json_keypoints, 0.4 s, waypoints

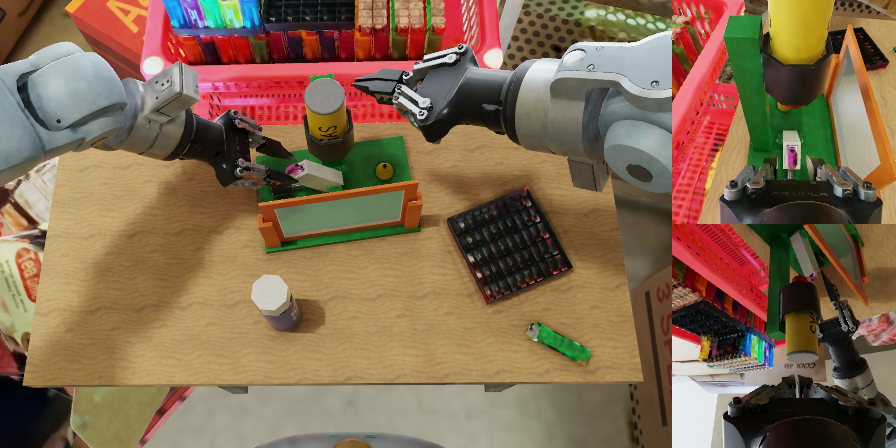R 487 -32 805, 43 75 -50, -86 50 0, 4. L 490 62 602, 8 -63 -77, -99 -13 0, 33. Camera 136 -29 1364, 34 4 -94, -1 -100 -4
{"right": {"points": [434.7, -122.6, 864.8, 497.3, -38.5, 805.1, 476.5, -26.4, 805.2]}, "left": {"points": [480.5, 138.6, 693.9, 464.3, 59.1, 601.6, 516.5, 65.8, 601.7]}}

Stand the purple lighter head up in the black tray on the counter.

{"right": {"points": [434.8, -122.6, 864.7, 497.2, -38.4, 805.0, 476.6, -26.4, 805.2]}, "left": {"points": [480.7, 138.4, 694.7, 465.8, 58.9, 602.6, 514.8, 65.1, 602.7]}}
